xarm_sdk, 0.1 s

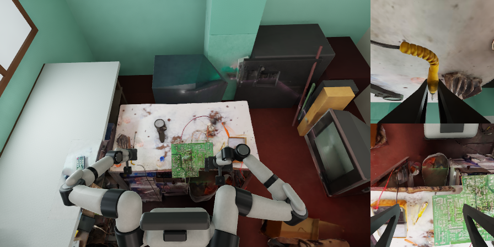R 313 -180 160, 2 1 -100, 2 100 1, 89. L 457 309 45, 47 0 -88, -1 100 0, 13. Camera -83 -45 1239, 53 2 -85, 0 -100 -3
right.set_servo_cartesian([312.8, -180.1, 160.2, 179.4, 0.9, 179.0])
right.set_gripper_position(840)
left.set_servo_cartesian([456.7, 309.5, 44.5, -180.0, 28.0, -179.7])
left.set_gripper_position(121)

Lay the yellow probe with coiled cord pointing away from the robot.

left.set_servo_cartesian([457.1, 309.3, 45.8, -180.2, 27.7, -179.9])
left.set_gripper_position(0)
